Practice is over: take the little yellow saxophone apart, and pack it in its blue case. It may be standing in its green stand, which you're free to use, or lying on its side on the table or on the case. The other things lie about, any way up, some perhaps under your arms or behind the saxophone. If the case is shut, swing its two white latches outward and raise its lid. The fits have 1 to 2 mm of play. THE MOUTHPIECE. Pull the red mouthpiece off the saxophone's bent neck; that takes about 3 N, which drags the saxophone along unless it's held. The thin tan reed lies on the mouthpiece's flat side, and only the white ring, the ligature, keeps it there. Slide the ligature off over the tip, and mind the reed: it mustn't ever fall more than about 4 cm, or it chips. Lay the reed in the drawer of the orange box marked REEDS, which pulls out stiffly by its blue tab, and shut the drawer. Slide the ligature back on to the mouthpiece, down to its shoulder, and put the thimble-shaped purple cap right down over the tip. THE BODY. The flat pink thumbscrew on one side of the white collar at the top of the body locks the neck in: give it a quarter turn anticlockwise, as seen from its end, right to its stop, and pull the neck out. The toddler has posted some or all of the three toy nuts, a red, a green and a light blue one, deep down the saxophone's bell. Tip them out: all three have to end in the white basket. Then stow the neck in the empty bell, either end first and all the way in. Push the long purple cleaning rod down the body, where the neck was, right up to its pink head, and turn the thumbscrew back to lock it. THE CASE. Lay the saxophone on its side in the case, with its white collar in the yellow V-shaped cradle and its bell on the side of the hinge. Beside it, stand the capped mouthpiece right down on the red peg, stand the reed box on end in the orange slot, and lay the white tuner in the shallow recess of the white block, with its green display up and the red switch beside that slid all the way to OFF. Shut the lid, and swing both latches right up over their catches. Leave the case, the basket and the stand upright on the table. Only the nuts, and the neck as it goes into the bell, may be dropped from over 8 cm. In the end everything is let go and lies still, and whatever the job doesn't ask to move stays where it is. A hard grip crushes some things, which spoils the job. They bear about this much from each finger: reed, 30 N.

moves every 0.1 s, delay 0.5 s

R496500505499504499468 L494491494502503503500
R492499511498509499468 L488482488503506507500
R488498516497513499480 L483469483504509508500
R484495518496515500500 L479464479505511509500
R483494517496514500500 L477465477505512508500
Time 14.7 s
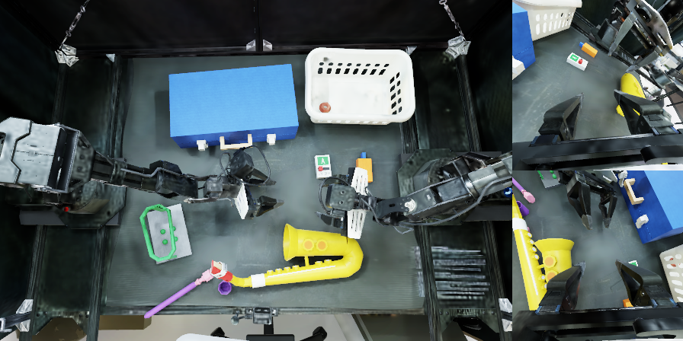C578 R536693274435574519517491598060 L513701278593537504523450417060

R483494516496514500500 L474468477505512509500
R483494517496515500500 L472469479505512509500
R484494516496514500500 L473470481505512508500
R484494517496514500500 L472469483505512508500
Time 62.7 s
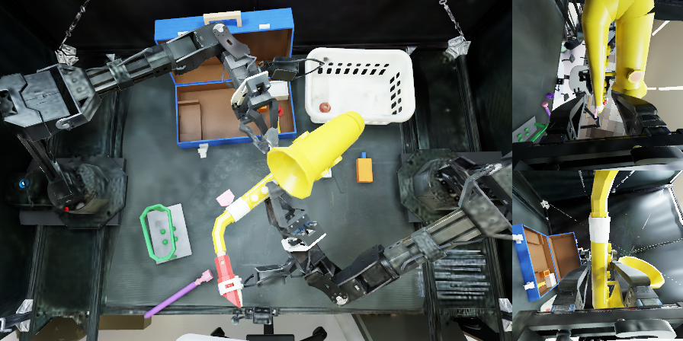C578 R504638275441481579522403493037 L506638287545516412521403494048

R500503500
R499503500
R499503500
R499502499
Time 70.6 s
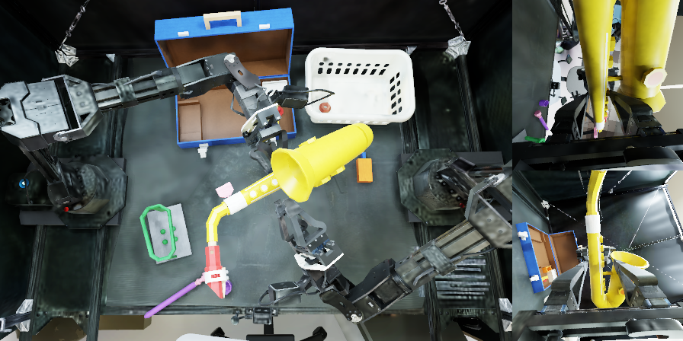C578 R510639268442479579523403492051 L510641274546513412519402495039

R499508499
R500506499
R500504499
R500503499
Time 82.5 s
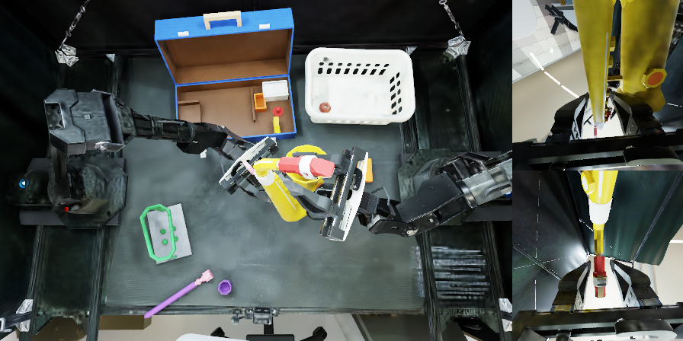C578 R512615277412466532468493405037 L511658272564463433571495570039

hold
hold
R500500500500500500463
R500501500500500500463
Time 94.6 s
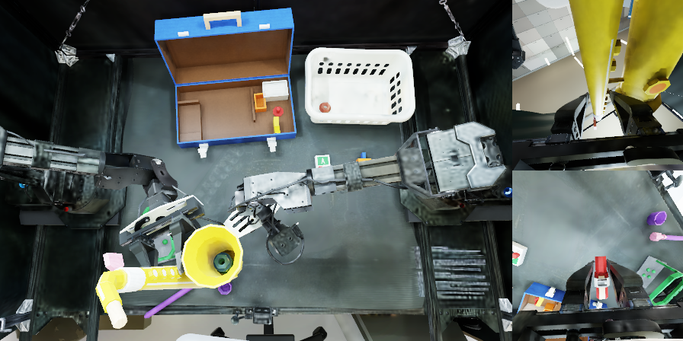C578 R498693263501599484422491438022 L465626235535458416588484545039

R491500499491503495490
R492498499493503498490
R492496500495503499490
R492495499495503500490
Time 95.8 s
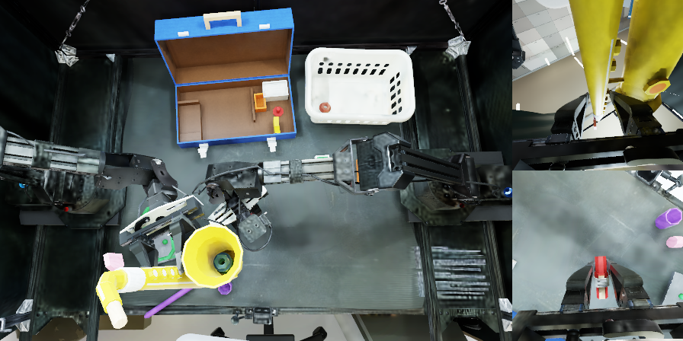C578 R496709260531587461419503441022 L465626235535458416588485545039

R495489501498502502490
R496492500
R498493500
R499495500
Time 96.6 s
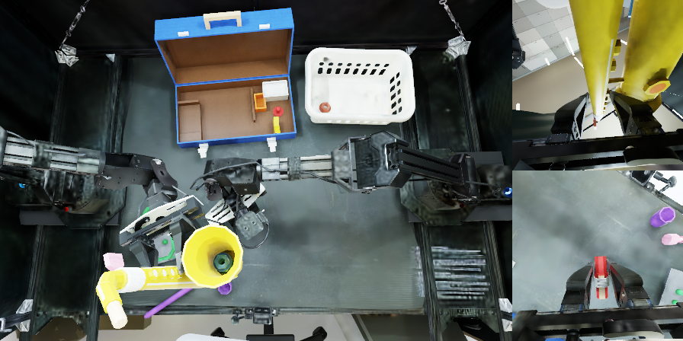C578 R494708261530586458418501443022 L465626235535458416588485545039

hold
hold
hold
hold
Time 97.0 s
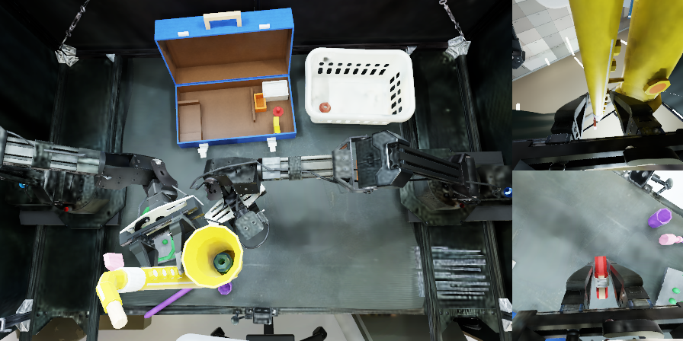C578 R494706260529586458418500443022 L465626235535458416588484545039

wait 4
R500507499499500499490
R500512499499500498490
R501516499498499497490
R502517500499499496490
R502517501499500496490
R502516500499500497490
R502517500499500497490
R502515500499499497490
R502516500
R503516501
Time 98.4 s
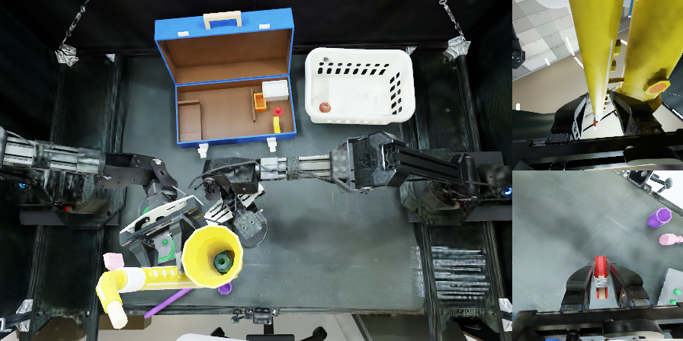C578 R494708260530585457418500443022 L465626235535458416588484545039

R503514501
R503513501
R503513501
R504512500
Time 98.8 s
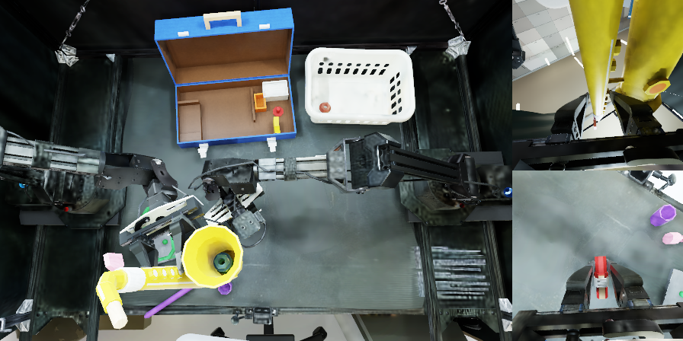C578 R493710260531584456417501444022 L465626235535458416588484545039

R503511501
R503511501
R503508500
R502505500
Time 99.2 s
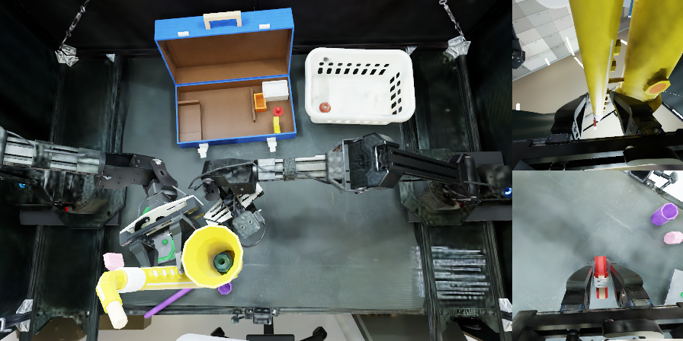C578 R493711260531584456418501443022 L465626235535458416588484545039

R501502501
R501502500
hold
hold
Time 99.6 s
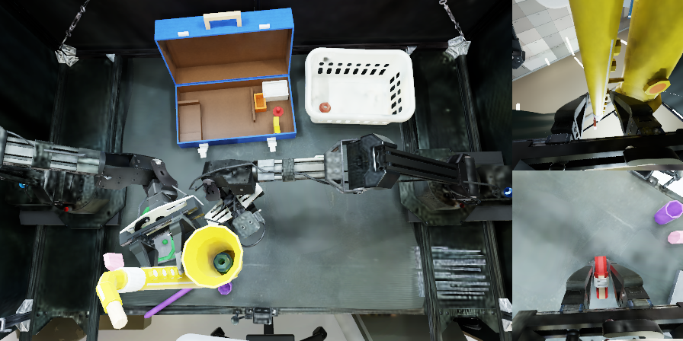C578 R494713260533584456418502443022 L465626235535458416588484545039

R501500500500500500514
R501501500500500500514
R501501500500500500512
hold
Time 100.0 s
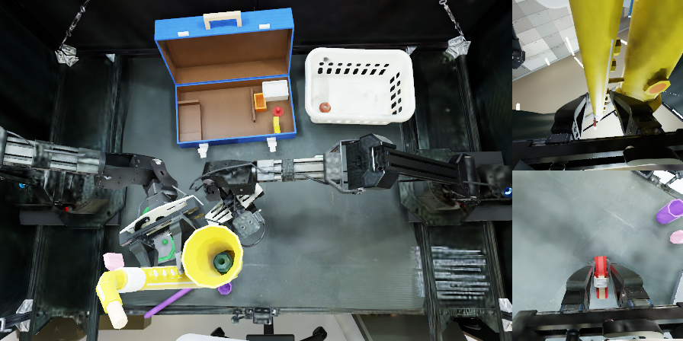C578 R494714260533584456418502443022 L465626235535458416588484545039

hold
hold
hold
hold
R499498500
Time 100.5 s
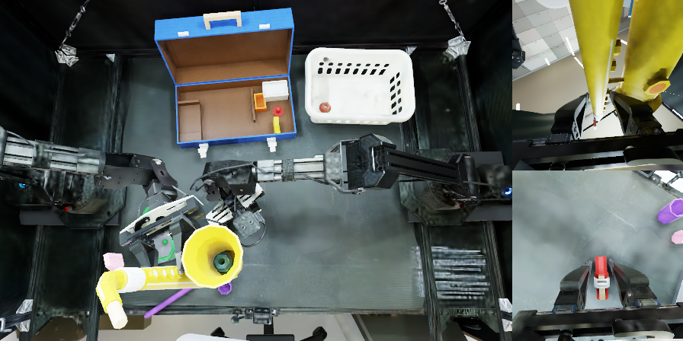C578 R494714260533583456418503443034 L465626235535458416588484545039

R497490503
R496482505
R494469509500502500500 L498504497503502499490
R493461511500504500500 L496509494506504498490
R494461509500504500500 L496511494507505498490
R497458508499506501500 L496513493508506497490
R501454507499507500500 L496516493510507496490
R503450507499509500500 L495519493511507496490
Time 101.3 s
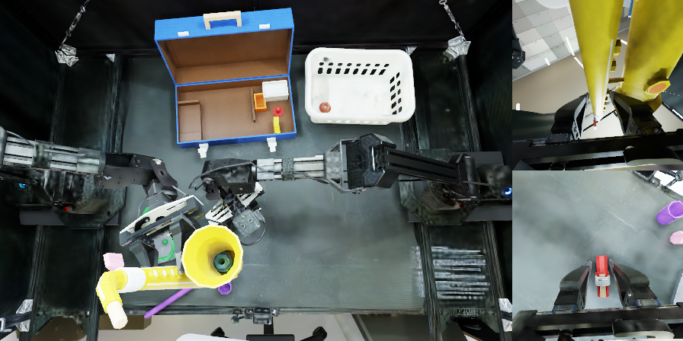C578 R494712261534583456418503443034 L465626234535459416588484544039

R502465504499506501500 L497513497507504497490
R504466504499506501500 L497514498507505497490
R508464504499507499500 L497515498509506496490
R511457505498509498500 L497519497511507496490
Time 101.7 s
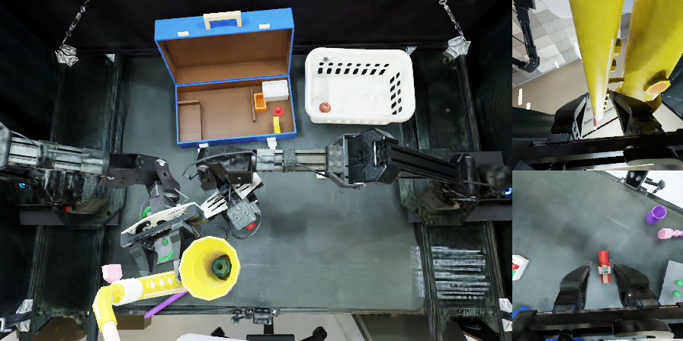C578 R494701264534582454415506448034 L463630231528465410591479536039

R508468504498506499500 L498513499508505497490
R510469503499506498500 L499514501508505497490
R513467502499508497500 L499517502509506497490
R516460503498509497500 L498521502510508496490
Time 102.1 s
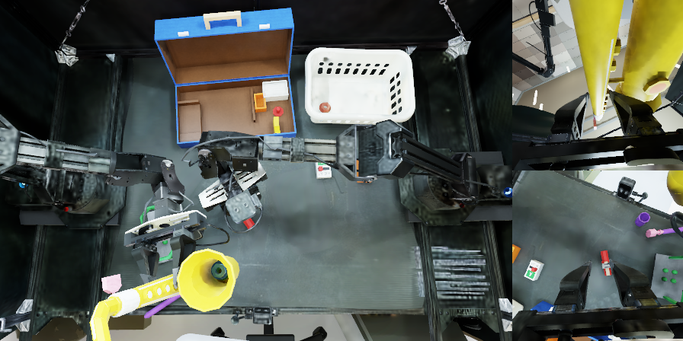C578 R495689266530582451411505455034 L461636229519474405593473526039

R511471503498506499500 L499514502507505497490
R512471503498506498500 L501515504507505498490
R516468502498508497500 L502517506509507497490
R519462502498509497500 L503522507510508497490
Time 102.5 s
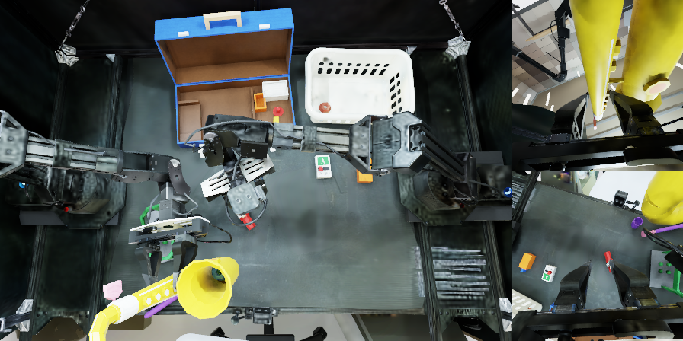C578 R497679268528580448408507462034 L460640227512482402594469517039

R513472501499506499500 L503514506507505498490
R514473500498507498500 L507515508507505499490
R516470498497508497500 L511518511509507500490
R520462499496510497500 L515522514510508500490
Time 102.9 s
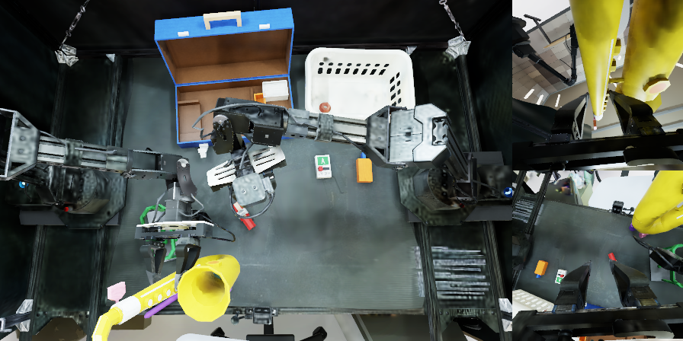C578 R502667270525579444405510471034 L459647227502493400594466504039

R514473500497507498500 L511514511507505500490
R511474497495507499500 L520509511505503502490
R510471494492509498500 L530507513504502505490
R511465492491511498500 L537507516504501506490
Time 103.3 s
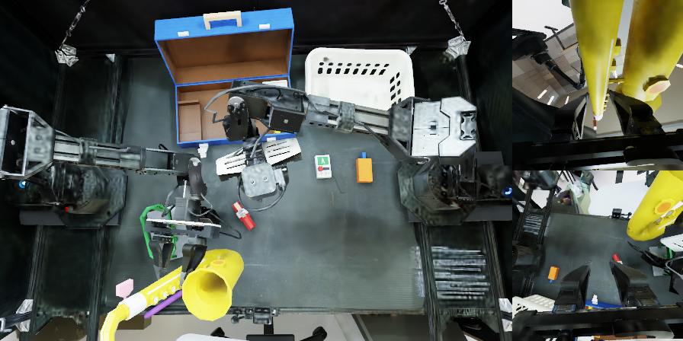C578 R508656270522577440403512480034 L460653229493503400593465492039

R503469491489510499500 L540500515501498507490
R495474489488509500500 L541493513497497507490
R489478488487508501500 L541488512495495507490
R482482489486508502500 L541482512493494507490
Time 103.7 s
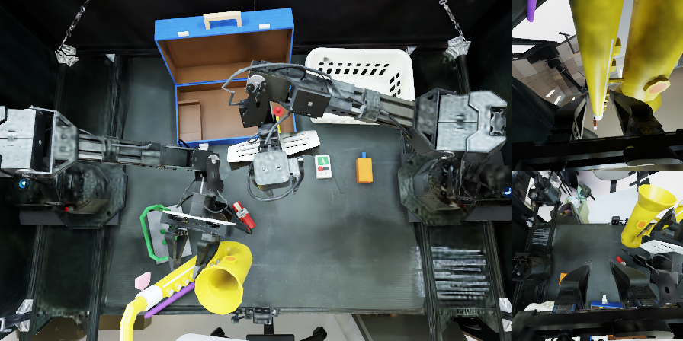C578 R512647270518575436402514488034 L463658231486510402593467483039

R476484489485507503500 L539477512491494508490
R472487490486506503500 L537476512490494507490
R464491489484506503500 L524483509493496504490
R460492488482507504500 L511489506497497500490
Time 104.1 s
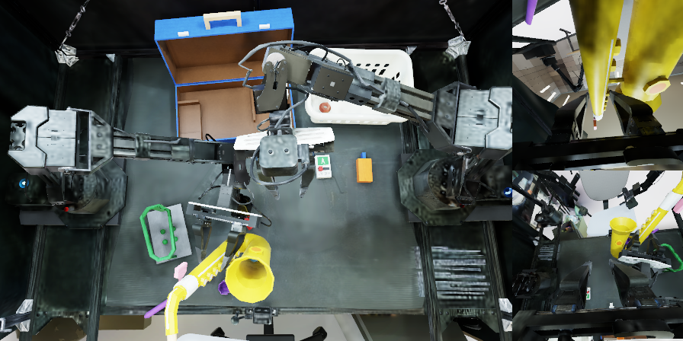C578 R514636267510565425401515499034 L478660236485509402596478483039

R467495491486506503500 L504492504
R471495490487505502500 L502493503
R473495489488504501500 L502493503
R474495489489504501500 L502494503
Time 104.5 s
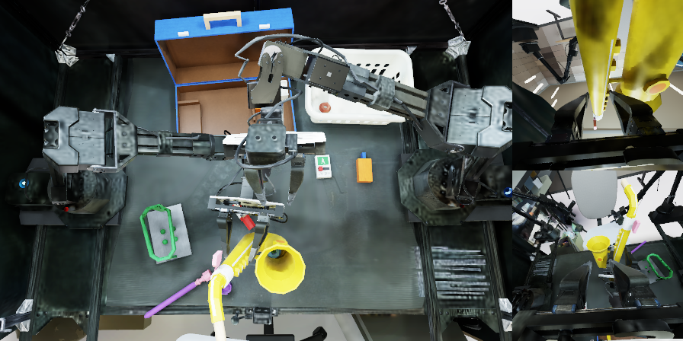C578 R507630263502552415401512505034 L491655239490498401599487490039

R478495489490503501500 L502494503
R484497487493502501500 L501494503
R488499486494501501500 L500495501
R491499486496501501500 L499495500
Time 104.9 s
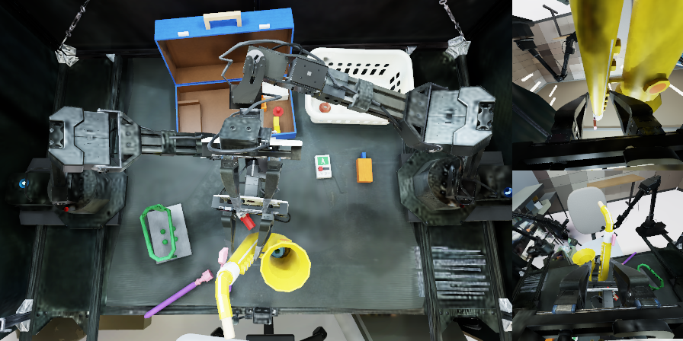C578 R498628260495539408401510510034 L492654240491496400599488491039

R492501487496500500500 L499496500
R492503488496500499500 L499497500
R492504488496500499500
R492504489497500499500
